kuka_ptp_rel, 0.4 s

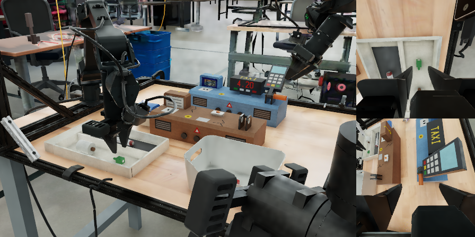R joints -47 85 65 -56 -31 -36, 162 -201 161, -20 50 -84, 96 -6 -27, 79. L joints -37 132 108 -66 0 -37, -279 113 53, -1 0 -100, -100 2 1, 31. Camera -844 -372 426, 81 45 -38, 49 -87 -1

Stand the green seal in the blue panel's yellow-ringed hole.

R: GRIP(79.6)
L: PTP_REL {A1 -0.02, A2 0.97, A3 -2.77, A4 3.70, A5 -0.09, A6 -0.15}
L: GRIP(29.8)
